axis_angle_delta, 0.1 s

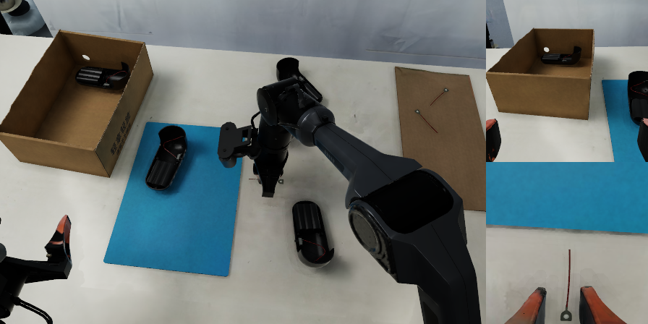R 390 -36 37, 0 7 -100, 100 1 0, 28. L 198 311 170, 97 5 -24, 4 -100 -4, 100. Camera -3 -25 722, 52 4 -85, 8 -100 0

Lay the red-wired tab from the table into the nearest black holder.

right position: 0.4 -0.1 -1.3; rotation: -0.98 -0.14 -0.16 3.5; gripper: 2.4
